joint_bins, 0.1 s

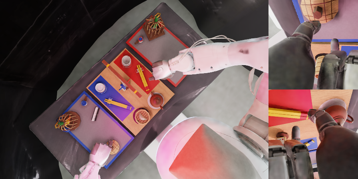R joints 137 -30 -78 110 -85 -21 7, 395 -153 133, 1 0 -100, -74 -67 -1, 31, tips -48 -74 199, -45 -112 198, -25 -78 96, -5 -80 91, 13 -87 81. L joints 150 -62 -101 109 -117 -28 24, 304 315 107, 0 0 -100, 63 -78 0, 35, tips -48 73 197, -47 117 197, -27 76 99, -5 79 94, 13 84 84. Camera 381 40 1010, 6 -6 -100, -69 -73 0

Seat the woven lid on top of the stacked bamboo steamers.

126 125 128 116 135 132 132 108 127 129 128 128 127 128 128 128 128 128 128 128 128 128 128 120 127 131 127 123 125 125 91 128 128 128 128 128 128 128 128 128 128 128 128 128 128 128
